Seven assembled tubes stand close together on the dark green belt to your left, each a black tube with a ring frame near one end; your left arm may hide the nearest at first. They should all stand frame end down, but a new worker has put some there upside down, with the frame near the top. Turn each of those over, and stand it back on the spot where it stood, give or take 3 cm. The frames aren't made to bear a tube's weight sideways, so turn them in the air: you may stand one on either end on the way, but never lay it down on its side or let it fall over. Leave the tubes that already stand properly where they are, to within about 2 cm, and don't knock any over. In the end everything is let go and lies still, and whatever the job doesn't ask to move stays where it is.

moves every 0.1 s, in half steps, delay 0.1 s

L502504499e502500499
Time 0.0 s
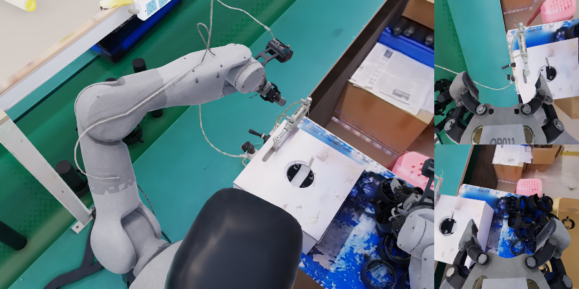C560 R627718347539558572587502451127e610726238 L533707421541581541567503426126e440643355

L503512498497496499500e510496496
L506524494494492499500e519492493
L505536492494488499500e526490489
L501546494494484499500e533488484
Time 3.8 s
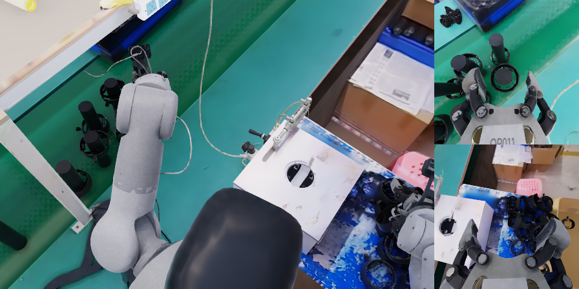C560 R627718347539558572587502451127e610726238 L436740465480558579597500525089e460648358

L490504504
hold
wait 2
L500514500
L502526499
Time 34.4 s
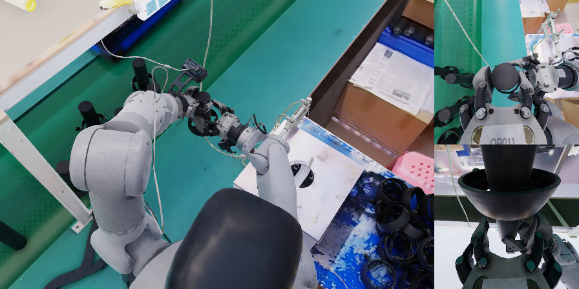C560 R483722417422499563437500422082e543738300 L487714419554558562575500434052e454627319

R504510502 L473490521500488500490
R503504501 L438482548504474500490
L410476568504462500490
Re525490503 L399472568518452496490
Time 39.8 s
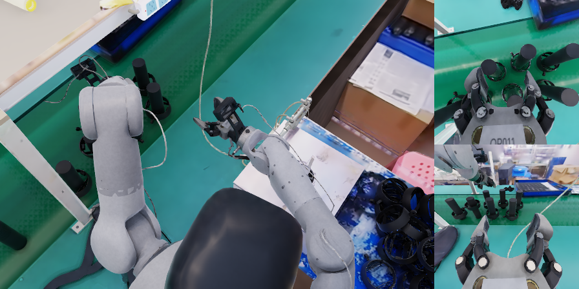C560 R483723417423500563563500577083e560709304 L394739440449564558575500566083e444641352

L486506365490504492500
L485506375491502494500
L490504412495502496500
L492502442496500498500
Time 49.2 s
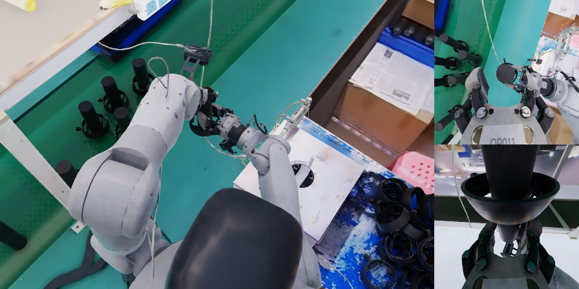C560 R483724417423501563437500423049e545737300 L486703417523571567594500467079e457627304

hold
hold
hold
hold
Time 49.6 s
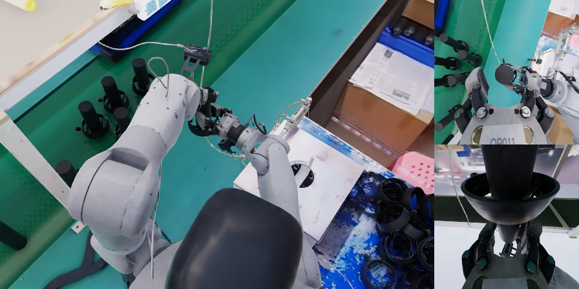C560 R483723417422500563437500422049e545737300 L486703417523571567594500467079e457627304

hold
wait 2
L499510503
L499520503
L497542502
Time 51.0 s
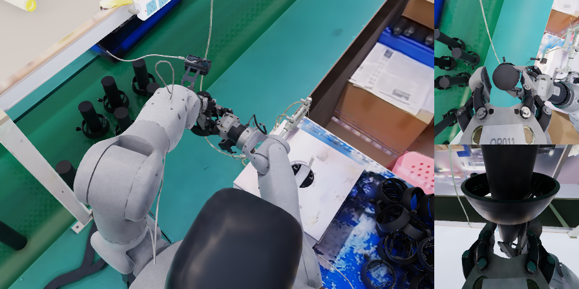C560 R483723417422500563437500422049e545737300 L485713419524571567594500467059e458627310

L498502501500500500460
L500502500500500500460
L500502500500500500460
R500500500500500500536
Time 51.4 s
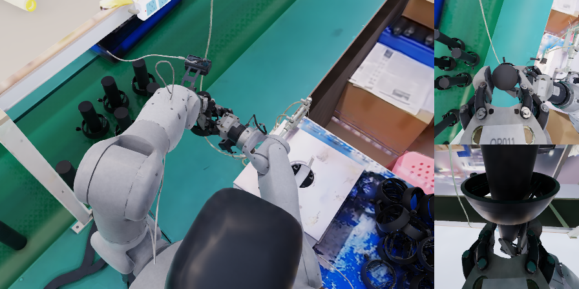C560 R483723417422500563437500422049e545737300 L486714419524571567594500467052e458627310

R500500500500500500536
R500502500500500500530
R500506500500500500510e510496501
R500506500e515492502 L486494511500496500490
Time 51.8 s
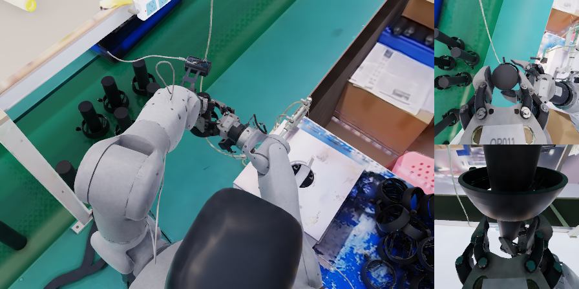C560 R483722417422499563437500422083e546737300 L485714418523571566594500467052e458627311

R503510501 L473490521
L437484539503488501490
L410480549502480499490
L387480524508460502490
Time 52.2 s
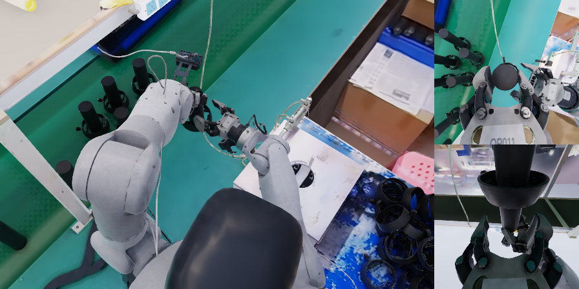C560 R483723417422500563437500422083e547736300 L477712424519571568596500472052e457627312

Re521486503 L377482497516442507490
Re524484504 L379486472516438511490
R500506500 L379488465516440511490
L378486463518440510490e509502478
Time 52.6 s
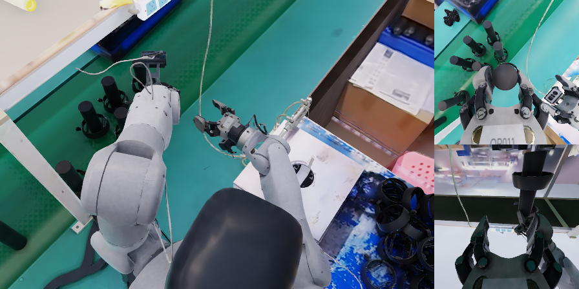C560 R483723417422500563437501422083e550735300 L451709423486563576599505513052e460627308

L375486463517440508490e500500493
L382490463516442507490
Re517486504 L378490463515440509490
Re517484504 L378488463516438511490e514504541
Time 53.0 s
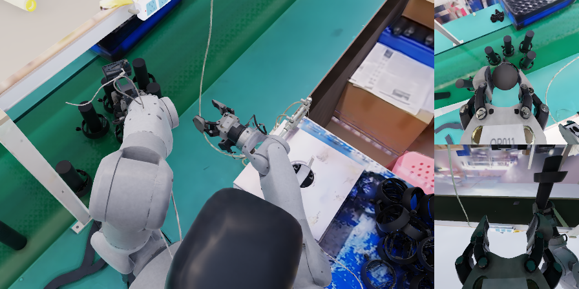C560 R483723417422499563437500422083e550734300 L425706415450552569582506556052e463628307

R501506502 L376486464516438511490e508504554
L390508472513444506490
L400524476511446503490
R497496499 L430576490497470488490
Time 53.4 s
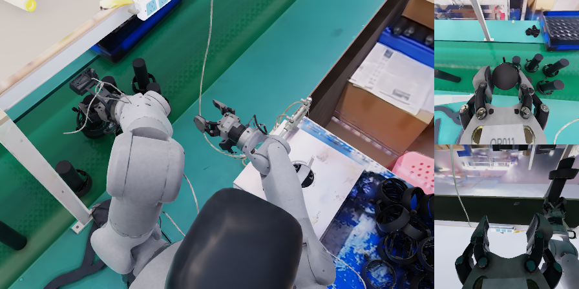C560 R483724417422500563437500422083e552733301 L401706407422543545550500587052e465630319

L453616504487492475490
Re513488501 L469638503483498468490
Re515486502 L475638506484500470490
R503506501 L481626507487500472490
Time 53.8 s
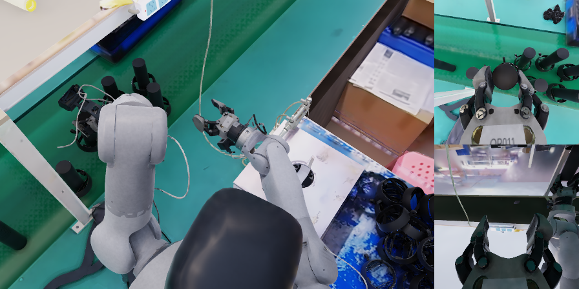C560 R483723417422499563437500422083e553732301 L392730408427560534543500590052e457633337

L482612504490498476490
L489584505494498487490
L494562501
L499540503
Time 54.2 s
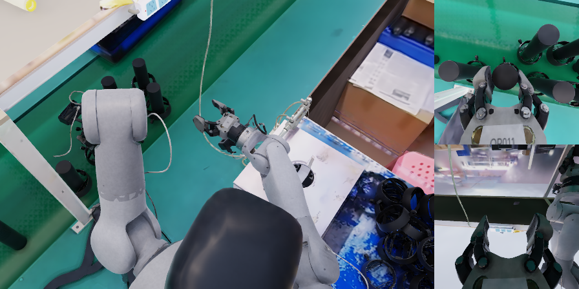C560 R483723417422500563437500422083e554731301 L390751408436571530542500591052e447639350

L501526502
L502510503
Re508490502 L502504503
Re508490502
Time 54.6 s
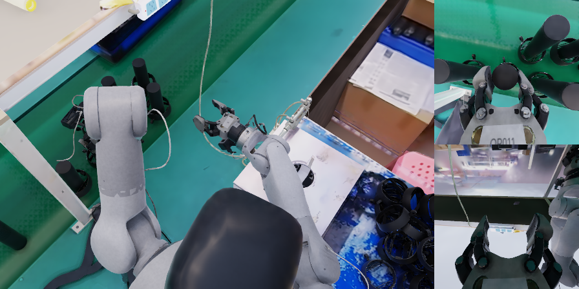C560 R483723417422499563437500422083e554731301 L389755408436571530542500591052e447641354

hold
hold
hold
hold
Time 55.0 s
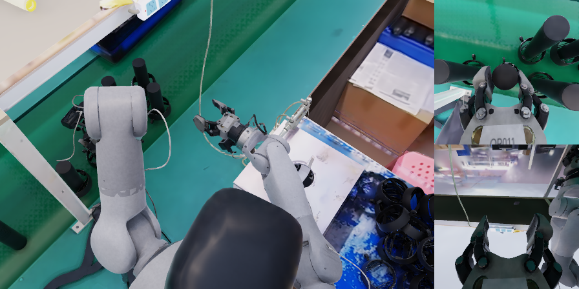C560 R483723417422500563437500422083e555730301 L389755409435570530542500591052e447641354

hold
hold
hold
hold
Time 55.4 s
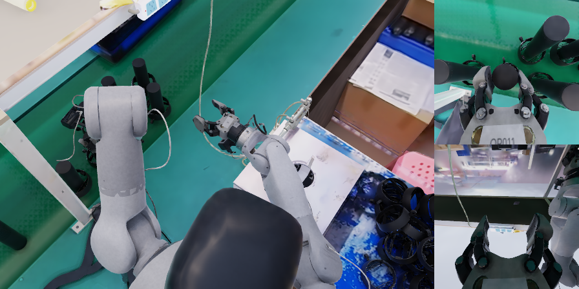C560 R483723417422500563437500422083e555730301 L389755409435570530542500591052e447641354

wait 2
L503500501499502498527
L503500501499502498527
L499500498500500500522
L498498497501500502505
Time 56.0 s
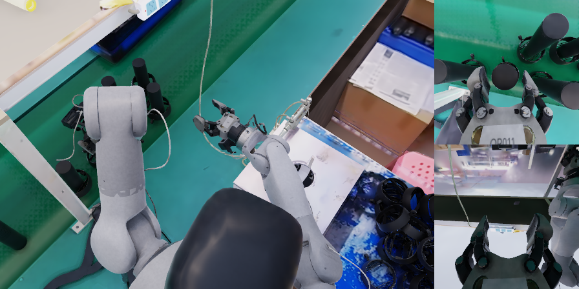C560 R483723417422500563437500422083e555730301 L390755409436571530543500590075e446641353

L501482497
L502466496
L510426496
L517396494
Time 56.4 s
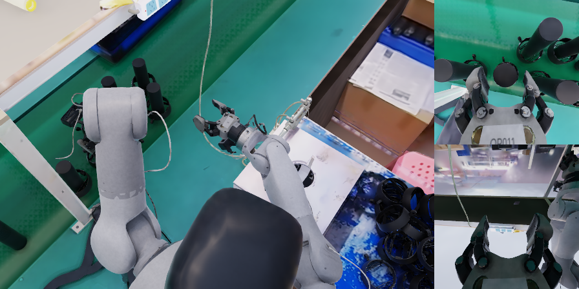C560 R483723417422500563437500422083e555730301 L391751408436571530543500590077e448639350

L551404494
L581428487
L575460488
L551478494
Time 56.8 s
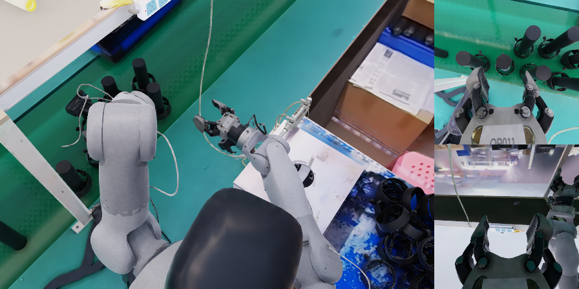C560 R483723417422500563437500422083e555730301 L402734406436571530542500591077e455631335

L523492495
L507494500
hold
hold
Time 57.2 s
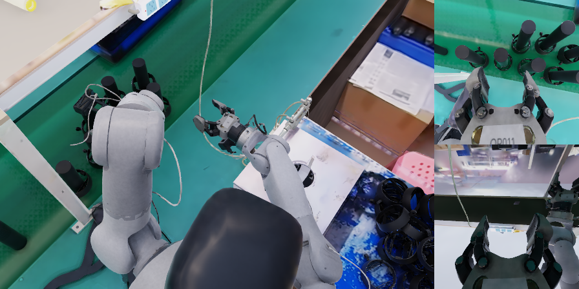C560 R483723417422500563437500422083e555730301 L407733405436571531543500590077e458631332

hold
hold
hold
hold
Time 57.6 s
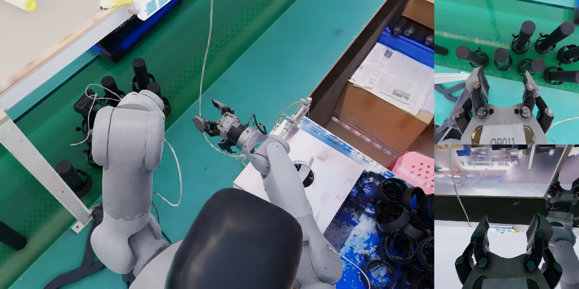C560 R483723417422500563437500422083e555730301 L407733405436571531543500590077e458631332

hold
hold
hold
hold
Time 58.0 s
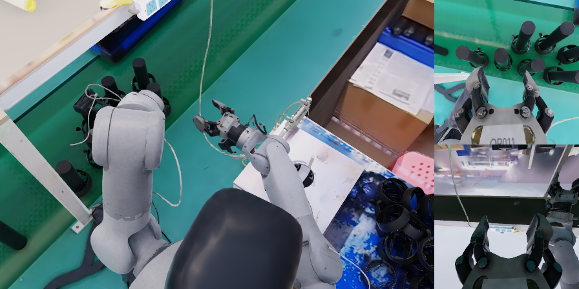C560 R483723417422500563437500422083e555730301 L407732405436571531543500590077e458631332

hold
hold
hold
hold
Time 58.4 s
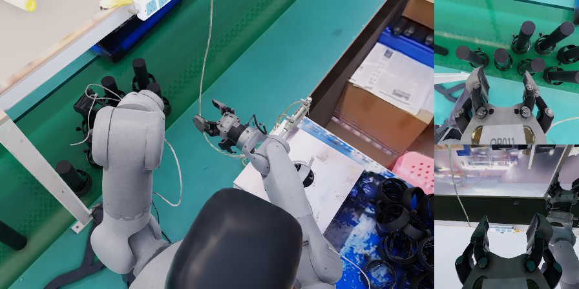C560 R483723417422500563437500422083e555730301 L407732405436571531543500590077e458631332

done
